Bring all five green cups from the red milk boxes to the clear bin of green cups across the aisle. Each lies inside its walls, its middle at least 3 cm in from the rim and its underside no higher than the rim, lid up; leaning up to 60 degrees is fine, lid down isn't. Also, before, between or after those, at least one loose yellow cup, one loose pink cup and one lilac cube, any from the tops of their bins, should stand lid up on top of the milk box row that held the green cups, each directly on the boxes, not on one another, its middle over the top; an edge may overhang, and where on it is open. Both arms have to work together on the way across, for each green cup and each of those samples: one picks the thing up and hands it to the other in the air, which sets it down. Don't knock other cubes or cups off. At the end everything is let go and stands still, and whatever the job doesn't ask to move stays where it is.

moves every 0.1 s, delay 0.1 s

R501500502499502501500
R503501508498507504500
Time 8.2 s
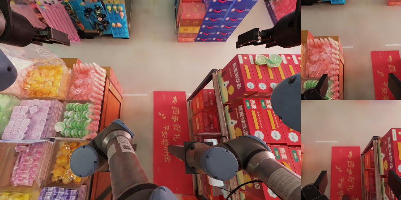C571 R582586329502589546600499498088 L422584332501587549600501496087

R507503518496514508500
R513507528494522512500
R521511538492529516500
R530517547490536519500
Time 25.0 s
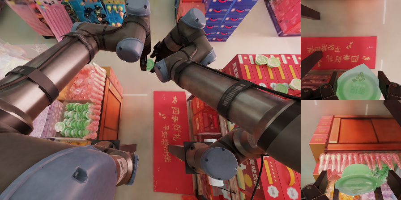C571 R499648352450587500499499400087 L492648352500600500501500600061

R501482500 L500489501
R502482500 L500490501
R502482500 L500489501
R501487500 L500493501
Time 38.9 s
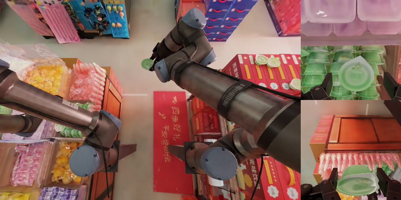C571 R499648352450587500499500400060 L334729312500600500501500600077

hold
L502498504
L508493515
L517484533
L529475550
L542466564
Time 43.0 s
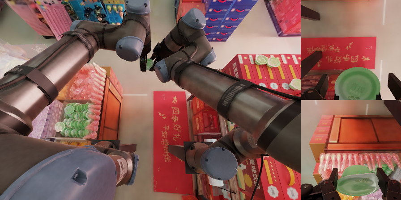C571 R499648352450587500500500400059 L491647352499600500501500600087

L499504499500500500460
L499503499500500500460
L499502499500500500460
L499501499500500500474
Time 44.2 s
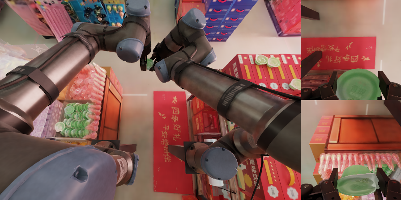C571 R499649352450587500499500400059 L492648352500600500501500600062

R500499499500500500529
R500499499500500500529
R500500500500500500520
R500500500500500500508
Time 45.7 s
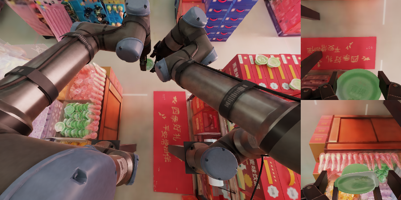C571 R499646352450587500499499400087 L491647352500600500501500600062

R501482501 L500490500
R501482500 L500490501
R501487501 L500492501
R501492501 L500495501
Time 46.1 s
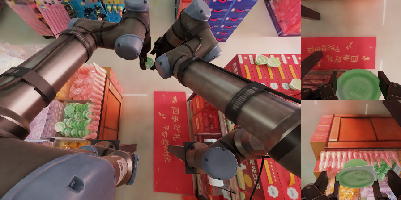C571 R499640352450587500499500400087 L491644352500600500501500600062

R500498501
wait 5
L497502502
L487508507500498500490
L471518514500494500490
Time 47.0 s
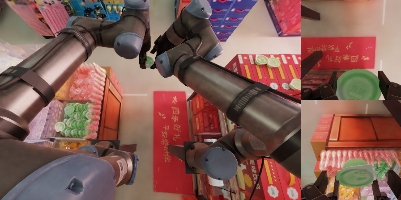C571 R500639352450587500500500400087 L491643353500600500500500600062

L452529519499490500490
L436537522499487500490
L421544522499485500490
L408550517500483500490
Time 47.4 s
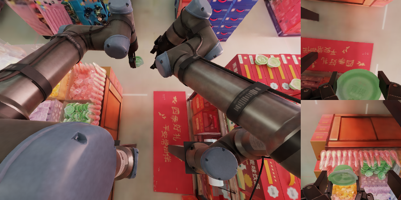C571 R499639352450587500500500400087 L473653360500600500488500599062

L396555510500481500490
L388558499500479500490
L384559486499477500490
L384559472499476499490
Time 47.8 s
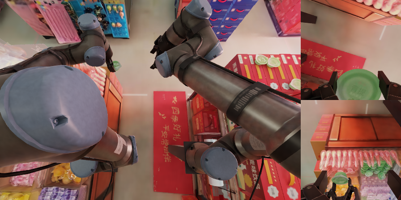C571 R499639352450587500499500400087 L435672363499600500464500593062

L386558458500476499490
L393557446500476500490
L403554435500476500490
L414550427499476500490
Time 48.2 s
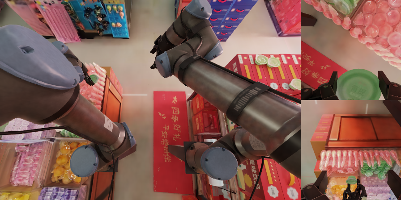C571 R499639352450587500499500400087 L395693347500600500438500579062

L427545422500477499490
L441539421500478500490
L454534423500479500490
L465529427500481500490
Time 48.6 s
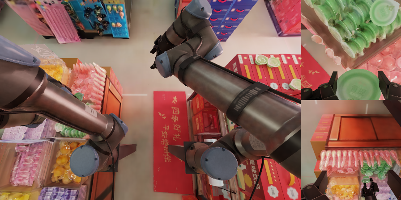C571 R499639352450587500499500400087 L367709316499600500416499555062

L475524434500483499490
L484519443500486499490
L491515455500488499490
L495511467500491500490
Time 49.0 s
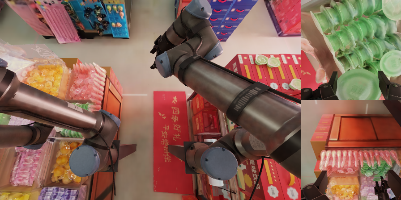C571 R499639352450587500499500400087 L359716297500600500408500540062

L498506480500494500490
L500503492
L502501498
L502501500
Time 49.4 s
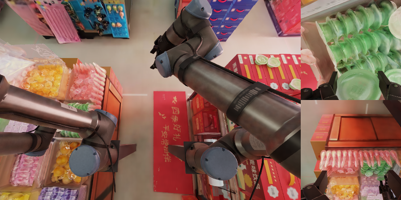C571 R499639352450587500499500400087 L358718290500600500406500533062

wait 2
L487513485500494500490
L464536454500483500490
L456547438500478500490
L473532457500486500490
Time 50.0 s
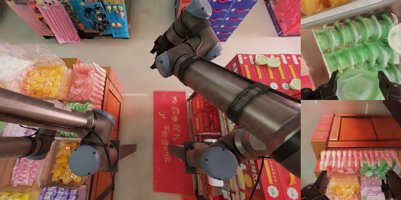C571 R499639352450587500499500400087 L351725281500600500402500522062

L493510486500496500490
hold
hold
hold
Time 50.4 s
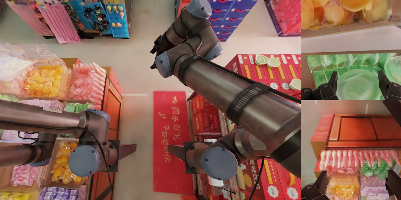C571 R500639352450587500499500400087 L347730274500600500401500514061

hold
R504500505
R515500517501501499500
R533501536501501497500
R554504553501502496500
R576506566500502495500
R598508572500502495500
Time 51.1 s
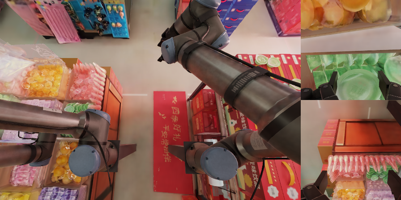C571 R512639366453588502498501400087 L347730274500600500401500514061

R620510573500502495500
R642514566499502496500
R598511539
R609513529
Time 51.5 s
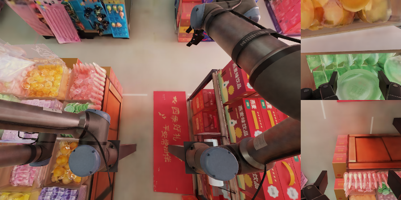C571 R555643391458591503495501400087 L347730274500600500401500514061

R629515521499501500500
R617514518
R618516503498501501500
R631519489498501501500
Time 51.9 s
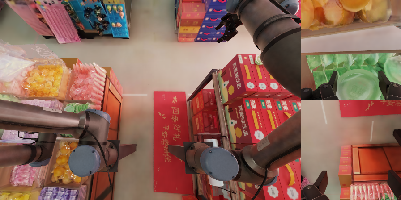C571 R594647398458591502494500400087 L347730274500600500401500514061

R619516490
R611517476499501502500
R614518464500501504500
R604516468500501503500
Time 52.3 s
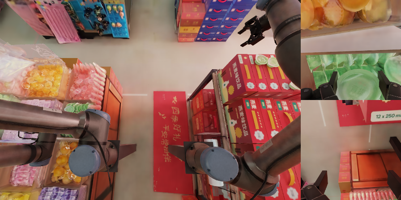C571 R636652393456590502493499400087 L347730274500600500401500514061

R588517461500501503500
R582516456501501503500
R601519442502502504500
R573516452501501504500
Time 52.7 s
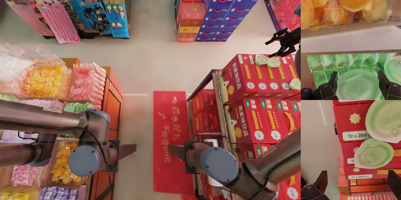C571 R673658378453588504491499400087 L347730274500600500401500514061

R543510468
R519506485
R504503495
R501502499
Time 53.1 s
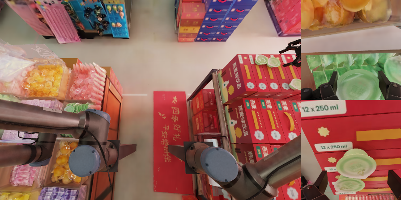C571 R688661368450587504491500400087 L347730274500600500401500514061

hold
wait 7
R500504500
R500508501
R500511501 L500506500
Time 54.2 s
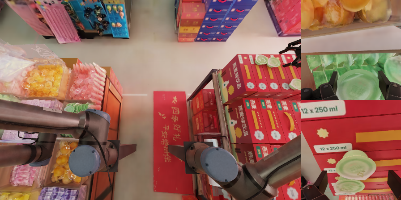C571 R688662368450587504491500400087 L347730274500600500401500514061

R500512501 L500511500
R500512500 L500516500
R500512500 L499516500
R499511500 L499514500
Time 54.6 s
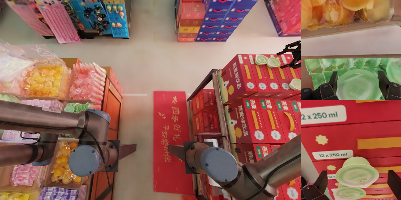C571 R688666368450587504491500400087 L347734274500600500401500514061

R499509500 L500512500
R499507500 L500510500
R499506500 L500510500
R500504500 L499508500
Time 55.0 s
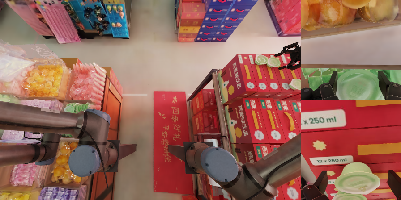C571 R688669368450587504491500400087 L347738274500600500401500514061

R500502500 L499506500
R500501500500501500460 L499503500500500500516
R499500500500501500460 L499502500500500500516
R499500500500501500460 L499501500500500500516
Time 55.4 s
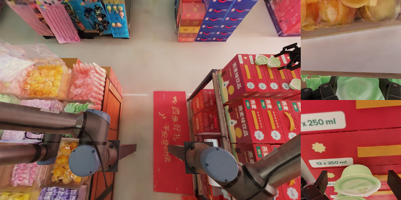C571 R688670368450587504491499400080 L347740274500600500401500514064

R500498500501500500473 L499501500500500500509
R500499500500500500486
R500499500500500500486
R500499500500500500486
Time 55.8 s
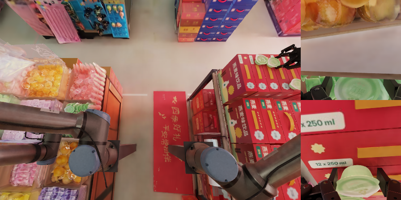C571 R688670368450586505490500400060 L347740274500600500401500514077

hold
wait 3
R499493500 L500494500
R500487500 L500488500
R500482500 L500482500
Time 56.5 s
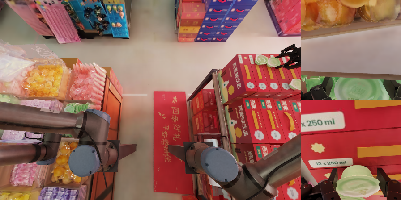C571 R688668368450586504490500400060 L347738274500600500401500514077

R500480501 L501482500
R500481501 L500482500
R500480501 L500483500
R500481501 L500482500
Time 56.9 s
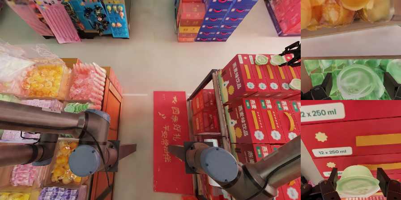C571 R688663368450586505490500400060 L347733274500600500401500514077

R500483501 L501485500
R500489501 L500491500
R500495501 L500497500
R500498500
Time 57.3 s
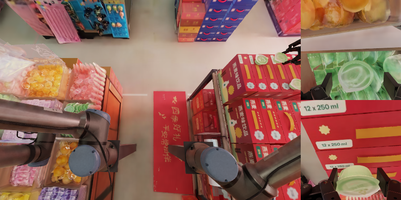C571 R688659368450586505490500400060 L347729274500600500401500514077

R500498500
R500498500
R500498500
hold
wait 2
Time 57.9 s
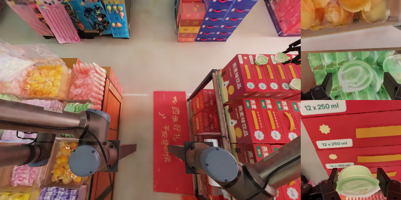C571 R688658368450586505490500400060 L347729274500600500401500514077

hold
R494499505
R477498518499499499490
R451495536499499497490
R421493552498498496490
R395491560499499495490
R370490561499498496490
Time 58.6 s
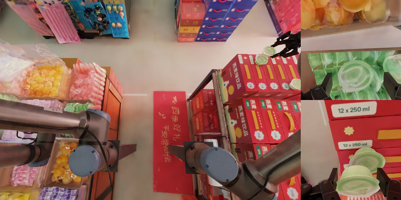C571 R664656384453588502492498400060 L347729274500600500401500514077

R348489554500498496490
R396492532
R386492522500499497490
R367492511501499498490
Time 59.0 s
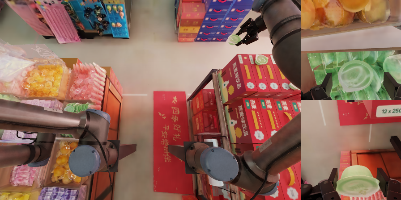C571 R624653397457590502494499400060 L347729274500600500401500514077

R379493508
R380493494
R370494480501499500490
R382495479
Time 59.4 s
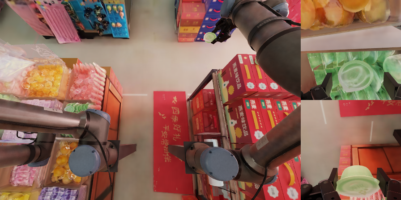C571 R581651398458591502495500400060 L347729274500600500401500514077

R393495467501499501490
R392497454501499503490
R402497457501499503490
R417497453501498503490
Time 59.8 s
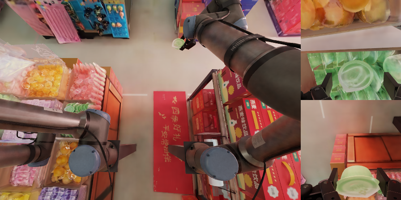C571 R538649384456590503496501400060 L347729274500600500401500514077

R422499446500499503490
R404499425499498504490
R429499434499499504490
R451500448499498503490
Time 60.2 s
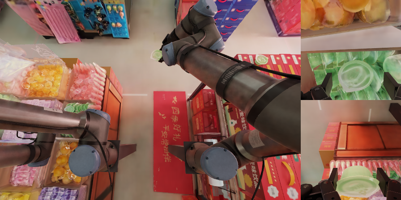C571 R509649363452588502498501400060 L347729274500600500401500514077

R471500467
R487500486
R496500497
hold
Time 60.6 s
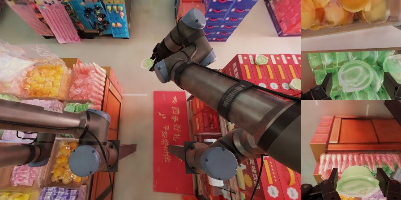C571 R499648352451587501499500400060 L347729274500600500401500514077

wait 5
L500499503
L501497511500503500500
L502493524500506500500
L503487538500510500500
L506482551500513500500
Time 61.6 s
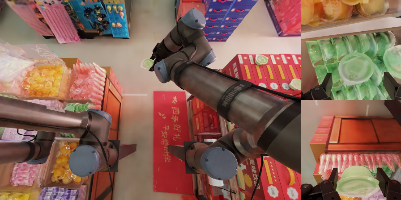C571 R499649352451587501499500400060 L347727279500600500402500519077

L511476562500516500500
L519472571500519500500
L529465579500521500500
L541460584500523500500
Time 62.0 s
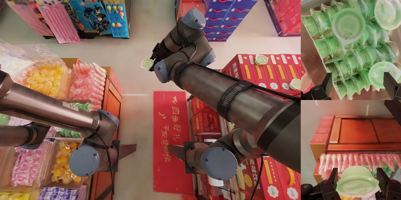C571 R499649352451587501499500400060 L353719302500600500408501539077

L554454587500524500500
L568450585500525500500
L582446580500526501500
L594442572501526501500
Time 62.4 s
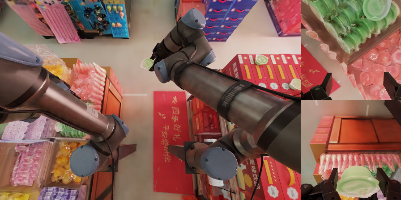C571 R499649352451587501499500400060 L373702332501600499424501565077

L604439561501526500500
L610437548500526500500
L614438534500526500500
L613439519500524500500
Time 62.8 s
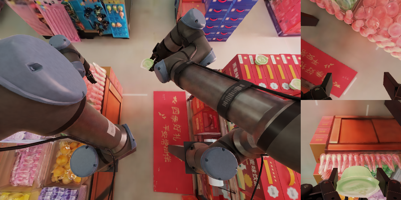C571 R499649352451587501499500400060 L411681353500600499449500586077

L608441506501522500500
L600445495500520500500
L589451487500519500500
L575457483500516500500
